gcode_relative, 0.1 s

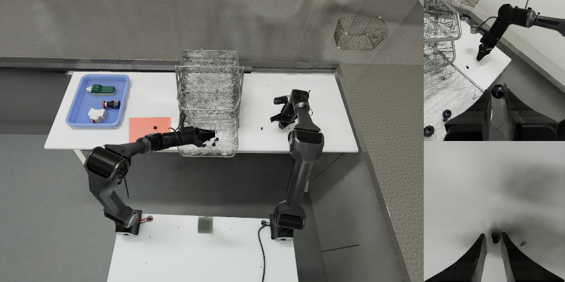R 458 -354 24, 2 4 -100, 24 -97 -3, 16. L 307 -15 181, 30 -93 -20, -75 -35 56, 14. Camera -161 -27 978, 48 1 -88, 3 -100 0

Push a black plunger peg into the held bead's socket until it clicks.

T1 G91 G1 X0.2 Y0.0 Z0.4
T2 G91 G1 X0.0 Y0.0 Z0.0 A0.0 B0.0 C0.0 S0.0
